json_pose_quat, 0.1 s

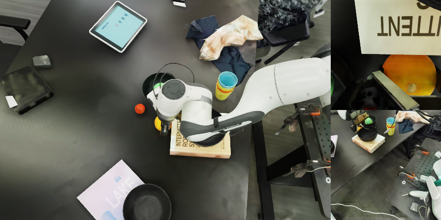R 784 -7 24, 11 -9 -99, 1 100 -9, 69. Camera 749 396 976, 3 -44 -90, -100 -7 0
{"arm": {"position": [0.784, -0.007, 0.024], "rotation": [0.056, 0.003, 0.997, -0.044], "gripper": 0.069}}

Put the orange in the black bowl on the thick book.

{"arm": {"position": [0.785, -0.007, 0.031], "rotation": [0.057, -0.001, 0.997, -0.044], "gripper": 0.028}}
